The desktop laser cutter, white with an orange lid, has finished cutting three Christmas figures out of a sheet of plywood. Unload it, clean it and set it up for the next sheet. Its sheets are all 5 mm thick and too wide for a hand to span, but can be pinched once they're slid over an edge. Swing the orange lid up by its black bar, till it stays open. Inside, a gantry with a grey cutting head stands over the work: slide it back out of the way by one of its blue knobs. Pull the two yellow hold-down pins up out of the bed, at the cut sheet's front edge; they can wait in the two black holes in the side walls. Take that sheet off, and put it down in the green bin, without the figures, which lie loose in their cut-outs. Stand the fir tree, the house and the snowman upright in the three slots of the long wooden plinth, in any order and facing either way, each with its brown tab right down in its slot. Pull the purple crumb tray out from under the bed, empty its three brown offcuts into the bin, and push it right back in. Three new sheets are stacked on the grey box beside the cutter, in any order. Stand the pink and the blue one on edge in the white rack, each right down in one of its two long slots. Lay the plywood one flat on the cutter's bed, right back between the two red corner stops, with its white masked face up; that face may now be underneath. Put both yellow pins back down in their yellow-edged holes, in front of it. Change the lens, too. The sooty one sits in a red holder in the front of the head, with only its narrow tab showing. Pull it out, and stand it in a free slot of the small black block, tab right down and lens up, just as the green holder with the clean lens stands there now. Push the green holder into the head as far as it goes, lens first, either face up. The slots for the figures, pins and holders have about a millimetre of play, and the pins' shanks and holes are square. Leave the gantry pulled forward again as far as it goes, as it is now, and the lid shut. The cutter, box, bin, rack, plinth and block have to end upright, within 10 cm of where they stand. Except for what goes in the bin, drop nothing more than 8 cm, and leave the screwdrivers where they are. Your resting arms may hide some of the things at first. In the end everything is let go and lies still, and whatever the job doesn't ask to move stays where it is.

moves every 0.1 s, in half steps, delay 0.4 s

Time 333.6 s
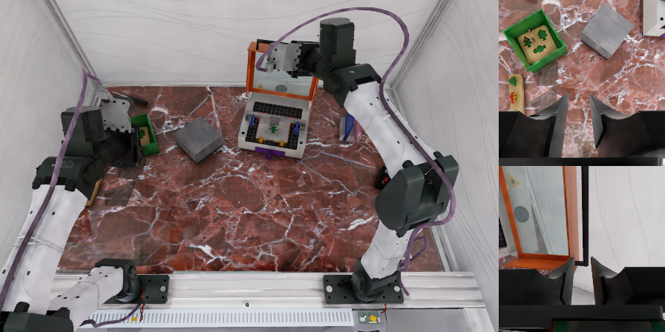C559 R539631418467540586509411545024 L431658357514562577598500482028

R502498503
R504490502
R504490502
R503490501
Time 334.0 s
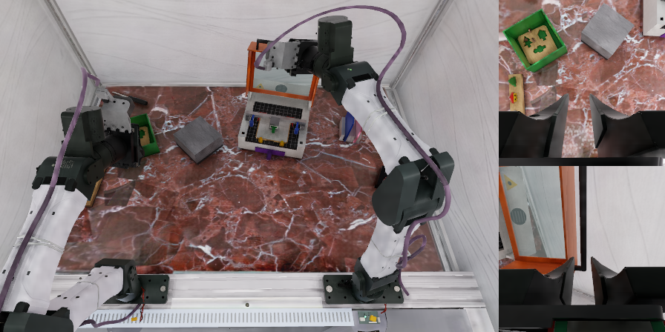C559 R538632420467540585508411545024 L431658357514562577598500482028

R502492499
R499494498
R499496498
R501496497
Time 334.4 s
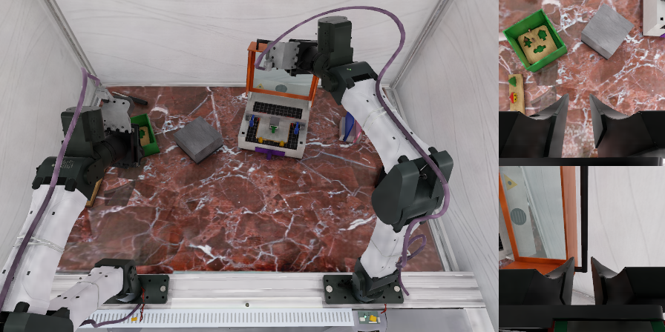C559 R538632420467540586508411545024 L431658357514562577598500482028

R501496497
R501496497
R496500505
R493502511
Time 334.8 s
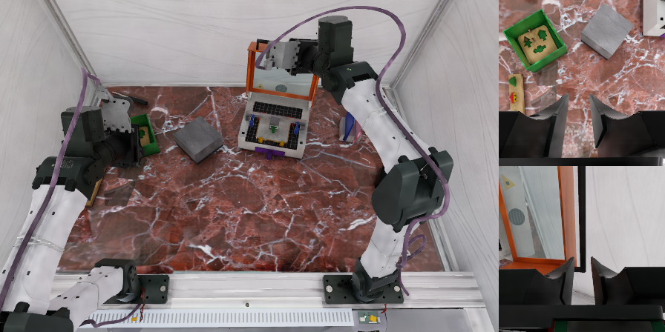C559 R538632421467539586508411544024 L431658357514562577598500482028

R491504517
R488514523
R488528528
R487534529
R488532528
R487526526
R489522525
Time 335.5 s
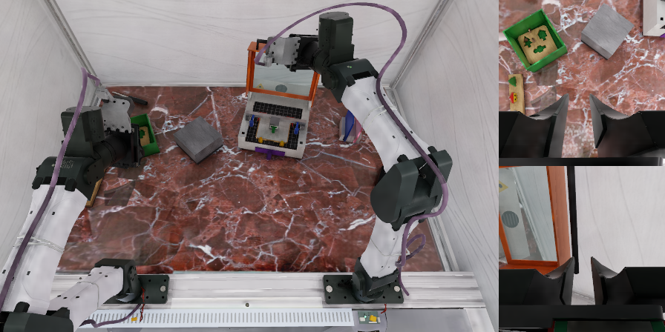C559 R538629422467537587509410542024 L431658357514562577598500482028

R487520526
R491520519
R492518514
R495516507
